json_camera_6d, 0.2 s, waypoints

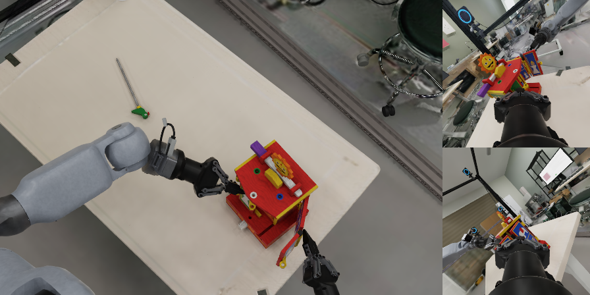R 185 189 1218, -27 -86 43, 71 12 69, 0. L 56 104 1259, 86 37 35, -41 91 7, 0. Camera 1335, 0 -42 -91
{"right": {"position": [0.185, 0.189, 1.218], "rotation": [0.647, -0.494, -0.581, 0.713, 0.120, 0.691], "gripper": 0.000}, "left": {"position": [0.056, 0.104, 1.259], "rotation": [0.291, 0.204, -0.935, -0.414, 0.908, 0.069], "gripper": 0.000}}

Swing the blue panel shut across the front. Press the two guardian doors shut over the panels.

{"right": {"position": [0.159, 0.177, 1.221], "rotation": [0.652, -0.510, -0.560, 0.704, 0.135, 0.697], "gripper": 0.000}, "left": {"position": [0.057, 0.102, 1.259], "rotation": [0.289, 0.205, -0.935, -0.413, 0.908, 0.071], "gripper": 0.000}}
